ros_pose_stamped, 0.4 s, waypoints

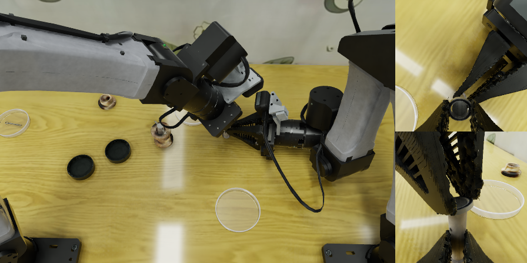R 263 -63 28, 18 97 -17, 98 -19 0, 12. L 263 -49 71, 31 -43 -85, -81 -58 0, 20. Camera -86 1 564, 54 2 -84, 2 -100 0
right_pose: {position: {x: 0.2632, y: -0.0628, z: 0.0279}, orientation: {x: -0.590, y: -0.489, z: -0.496, w: 0.409}}
right_gripper: {position: 0.0122}
left_pose: {position: {x: 0.2627, y: -0.0494, z: 0.0711}, orientation: {x: 0.855, y: -0.439, z: 0.246, w: 0.127}}
left_gripper: {position: 0.0204}

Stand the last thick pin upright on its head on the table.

right_pose: {position: {x: 0.2625, y: -0.0624, z: 0.0280}, orientation: {x: -0.589, y: -0.489, z: -0.495, w: 0.411}}
right_gripper: {position: 0.0000}
left_pose: {position: {x: 0.2647, y: -0.0494, z: 0.0651}, orientation: {x: 0.866, y: -0.445, z: 0.202, w: 0.108}}
left_gripper: {position: 0.0000}
